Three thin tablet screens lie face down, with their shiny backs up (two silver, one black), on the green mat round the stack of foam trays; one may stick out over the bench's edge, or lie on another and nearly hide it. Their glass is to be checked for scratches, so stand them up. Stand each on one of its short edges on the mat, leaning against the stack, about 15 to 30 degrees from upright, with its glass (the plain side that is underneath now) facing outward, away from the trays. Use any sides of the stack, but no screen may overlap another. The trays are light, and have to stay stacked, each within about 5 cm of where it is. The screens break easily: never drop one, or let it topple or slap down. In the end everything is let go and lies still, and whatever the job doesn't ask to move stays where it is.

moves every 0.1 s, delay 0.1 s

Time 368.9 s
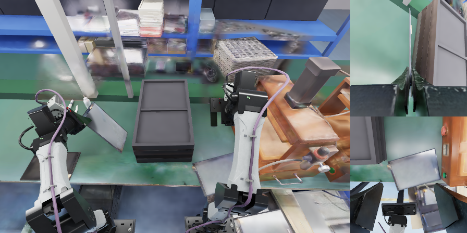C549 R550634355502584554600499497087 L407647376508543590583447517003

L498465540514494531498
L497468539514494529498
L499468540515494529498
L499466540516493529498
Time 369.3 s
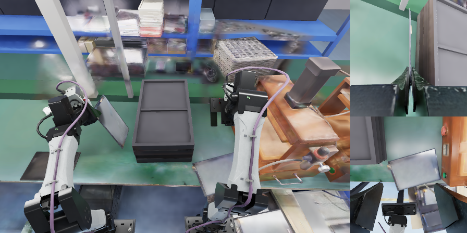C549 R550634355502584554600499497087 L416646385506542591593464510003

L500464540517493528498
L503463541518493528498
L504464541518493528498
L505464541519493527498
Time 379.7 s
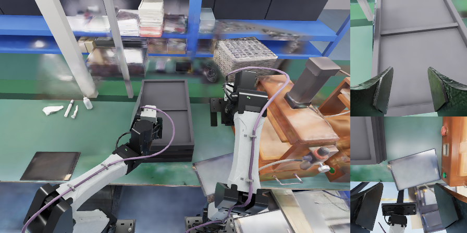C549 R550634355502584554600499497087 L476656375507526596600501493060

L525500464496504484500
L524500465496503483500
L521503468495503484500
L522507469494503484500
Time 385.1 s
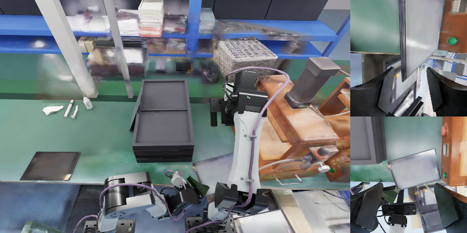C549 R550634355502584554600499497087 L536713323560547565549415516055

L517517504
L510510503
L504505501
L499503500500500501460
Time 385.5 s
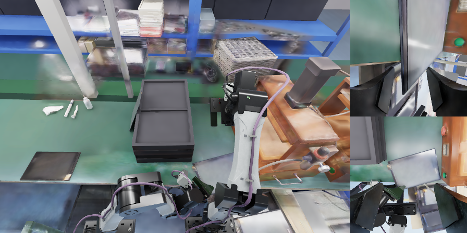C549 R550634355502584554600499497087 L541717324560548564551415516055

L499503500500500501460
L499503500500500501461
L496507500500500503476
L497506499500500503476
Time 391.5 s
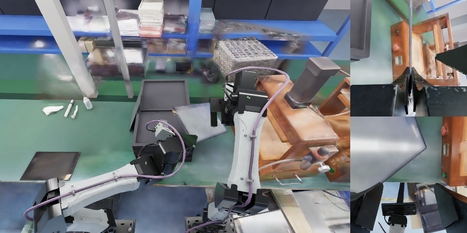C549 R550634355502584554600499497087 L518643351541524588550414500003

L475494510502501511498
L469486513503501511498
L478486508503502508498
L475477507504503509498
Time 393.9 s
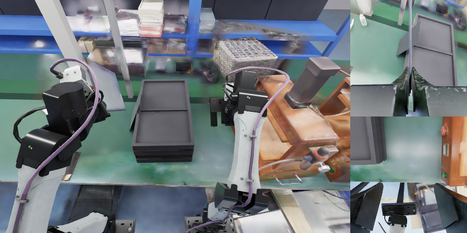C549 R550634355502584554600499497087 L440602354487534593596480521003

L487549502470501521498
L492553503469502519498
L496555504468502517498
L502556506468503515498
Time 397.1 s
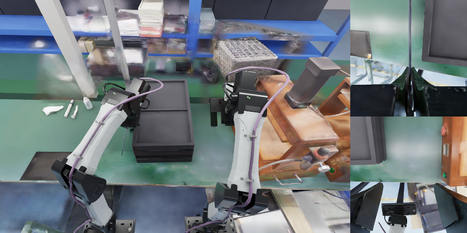C549 R550634355502584554600499497087 L450649365470584546595532505003

L497501497
hold
hold
hold
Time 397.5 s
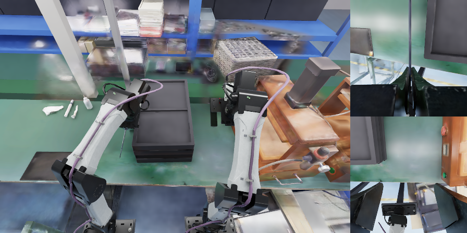C549 R550634355502584554600499497087 L449649364468584544594533504003

L502509500
L503518500
L505526500
L507527501
L508519502505500497498
L507513503507499496498
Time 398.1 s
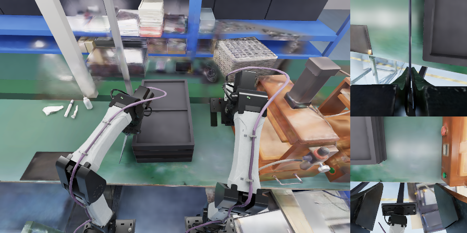C549 R550634355502584554600499497087 L450659363466586538593537501003

L505509503508499496498
L504508503507499496498
L503509502506499496498
L504511501505499496498
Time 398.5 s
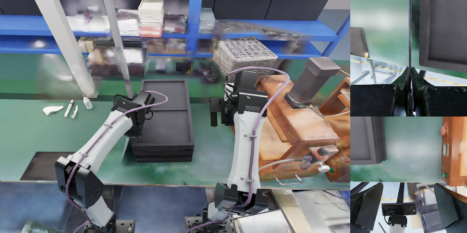C549 R550634355502584554600499497087 L450663364466585541593536502003

L506512500503499498498
L509512499
L512512498501499500498
L514512498500499501498
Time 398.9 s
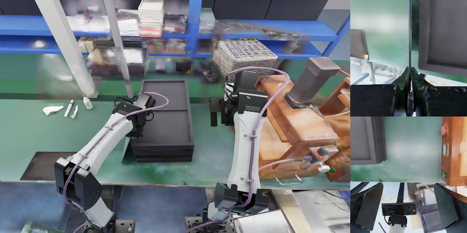C549 R550634355502584554600499497087 L451665364465583544593538503003

L512511499
L506511500
L503509500
L502509500
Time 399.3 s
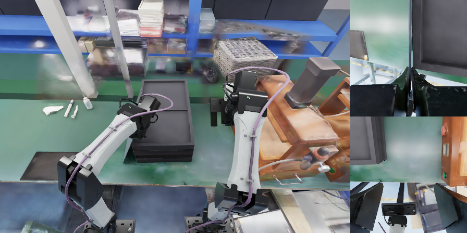C549 R550634355502584554600499497087 L454665364464582545592539502003

L503509500499498499523
L503509500499498499523
L505505499499499499532
L508502498498500499516
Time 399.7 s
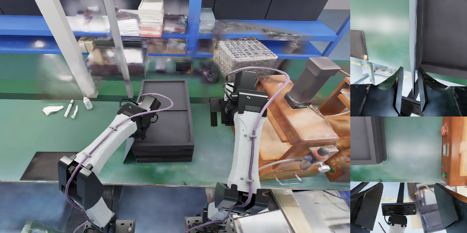C549 R550634355502584554600499497087 L454666365463581545592539504030

L509498498498500499524
L509493498498500499516
L508484496498500499514
L508478494498500500506
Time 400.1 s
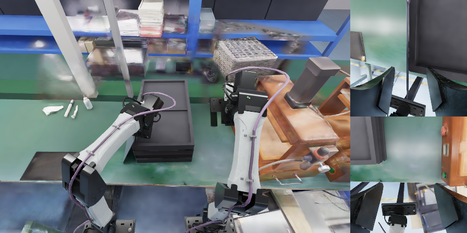C549 R550634355502584554600499497087 L456664366464581546592538505055

L510473492497500500500
L510471490495500501500
L505482488494500501500
L499494486493500502500
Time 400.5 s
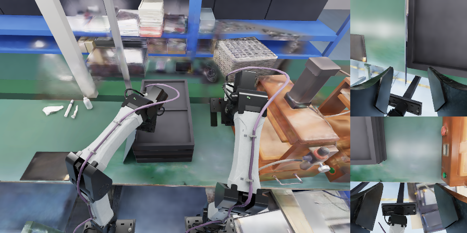C549 R550634355502584554600499497087 L461655369466580550593536506059

L495503484492500503500
L497503488494500502500
L498502491495500501500
L499502492496501500500
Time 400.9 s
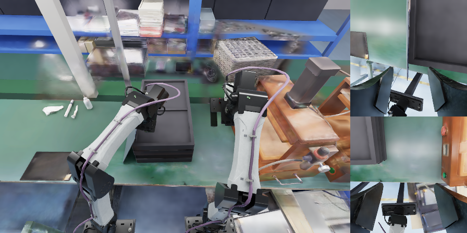C549 R550634355502584554600499497087 L461654367464581547592538506059

L500501494497501500500
L501501495
L502500497
L502500498
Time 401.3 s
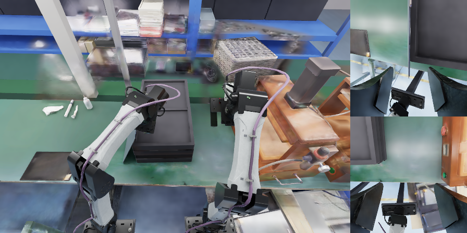C549 R550634355502584554600499497087 L460654365463581545592539505059

L502500499
hold
hold
hold
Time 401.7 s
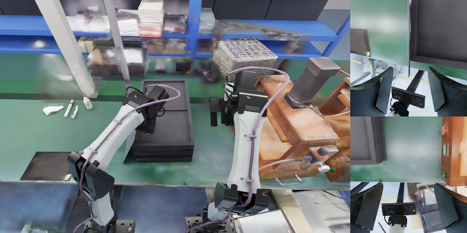C549 R550634355502584554600499497087 L460654365463581545592539504059

hold
hold
hold
hold
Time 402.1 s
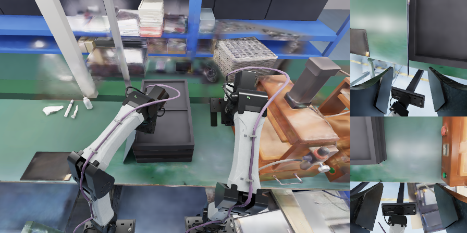C549 R550634355502584554600499497087 L460654365464582544592538504059

L496485503507496497500
L493471505514492495500
L479461507519487494507
L463457508522483495507
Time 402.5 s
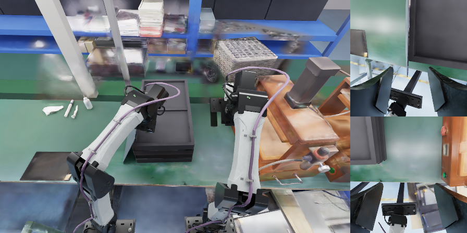C549 R550634355502584554600499497087 L461652366466581547593535507061

L449463508521480498508
L443470511520478500500
L448481512516479502500
L451496512511480504500
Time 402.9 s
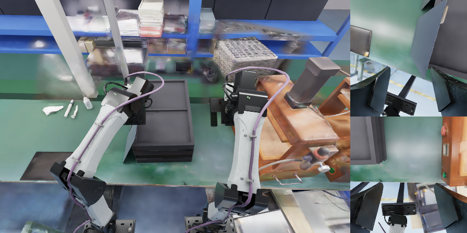C549 R550634355502584554600499497087 L449642367461575553592528528069

L451505513509480505500
L448509512509480505500
L448509511510480505507
L450509510510480506507
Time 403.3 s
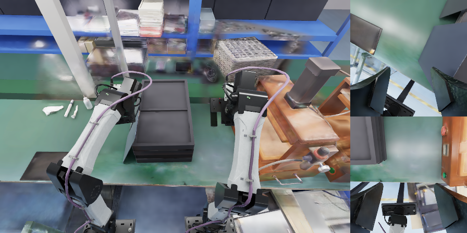C549 R550634355502584554600499497087 L435646370450572547585530544071

L451510510510481506500
L462505508509485505500
L462508507509485505500
L460510506509485506500
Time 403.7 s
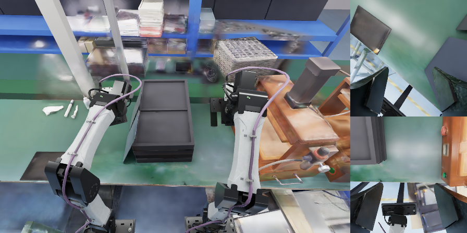C549 R550634355502584554600499497087 L424652372441570541576531557076

L453517505507483506500
L461510504507485506500
L461508505508485506506
L460514505507485507506
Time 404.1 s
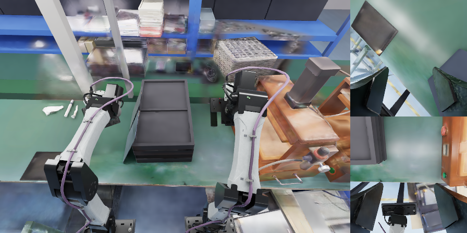C549 R550634355502584554600499497087 L414657373435567535568531566077

L453522503505483507500
L461518503504486507500
L461519504505486507500
L460523504505485507500
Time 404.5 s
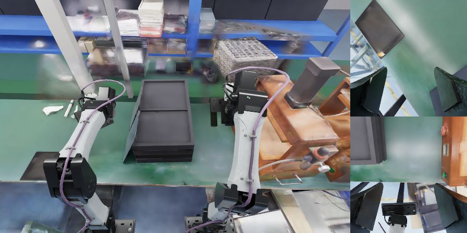C549 R550634355502584554600499497087 L404662373430565529559530575081

L453528502504483507500
L460523502504485507500
L461522501504486507505
L460522500505486508505
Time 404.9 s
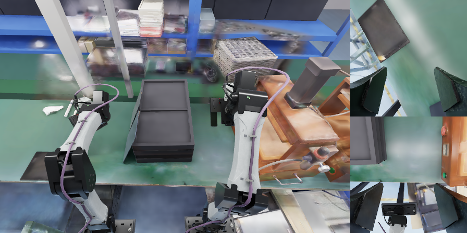C549 R550634355502584554600499497087 L394669374425563522549530582082

L453526498505484508500
L461523497503486507500
L461522497504486508500
L461523496505486508500
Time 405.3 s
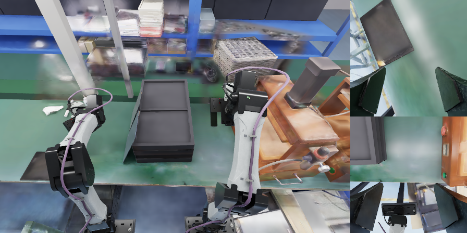C549 R550634355502584554600499497087 L384676374421560515539529587086

L455528493504484509500
L462524493503486508500
L463524493504486508500
L463525492505486508500
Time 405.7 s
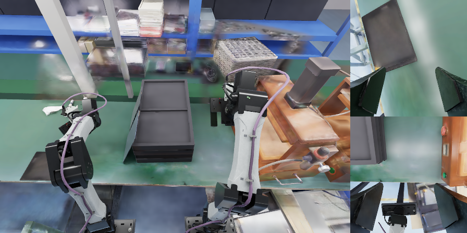C549 R550634355502584554600499497087 L375683374418557508529528592086

L457530490505484509500
L464526488503486508500
L467528488504486508500
L468529489505486509500
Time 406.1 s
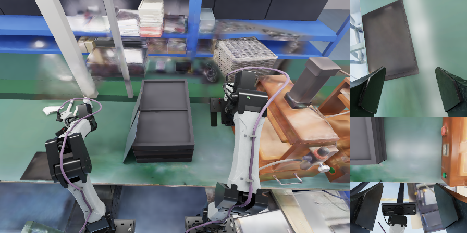C549 R550634355502584554600499497087 L366691373416554501518526595086

L466534488505485510500
L470531486504486509500
L478528487503488508500
L483522489504490508500
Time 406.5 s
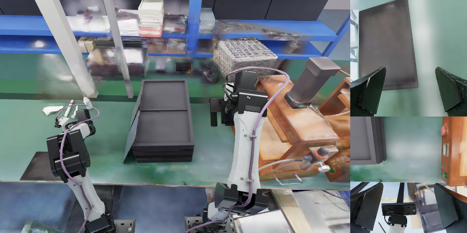C549 R550634355502584554600499497087 L359700372414551495508523597086

L486522490503492507500
L488518488501493506500
L489516487500493505500
L489514487500494505500
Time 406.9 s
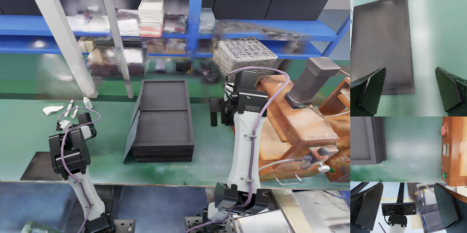C549 R550634355502584554600499497087 L358705373413549495505520598086

L490514486499494505500
L491515485499494504500
L491516485498494504500
L491514485498494504500
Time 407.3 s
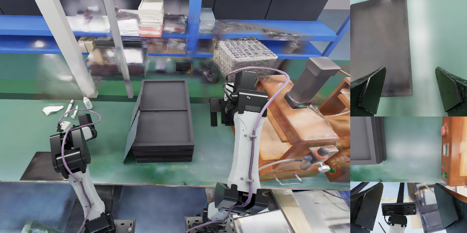C549 R550634355502584554600499497087 L357707373413548495504519598086

L491515485498494504500
L491515484498495504500
L492514484498495504500
L492511484498495504500
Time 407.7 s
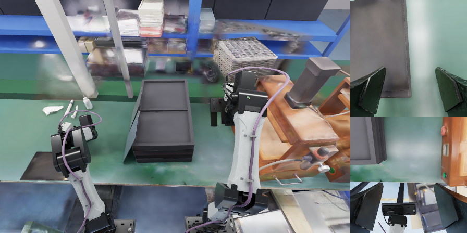C549 R550634355502584554600499497087 L357710373412548495504518598086

L491509485498495504500
L492508485498495504500
L492508484497495503500
L492508483497495503500
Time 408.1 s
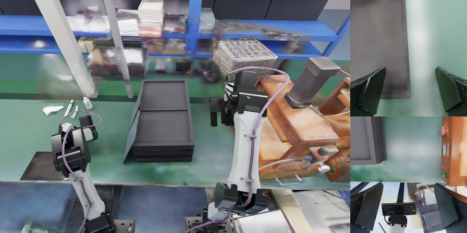C549 R550634355502584554600499497087 L357710373412548495504517598086

L493507486497495503500
L496506490497497502500
L499506493497499500500
L501506495497500499500
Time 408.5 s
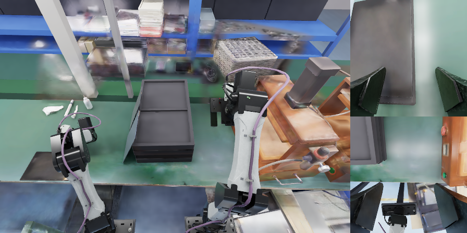C549 R550634355502584554600499497087 L355711371411544491499517598086

L502506495497500498500
L502506496497500498500
L502505496497500498500
L501505497498501498500
